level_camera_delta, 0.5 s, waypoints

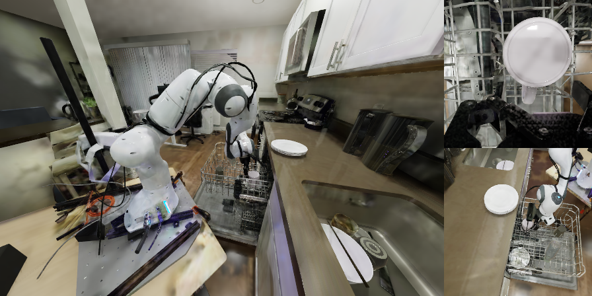R 204 594 751, 26 96 -5, -23 1 -97, 88. Camera 362, 1 45 89, 100 -1 0

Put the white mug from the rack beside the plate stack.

R543499493499501501501
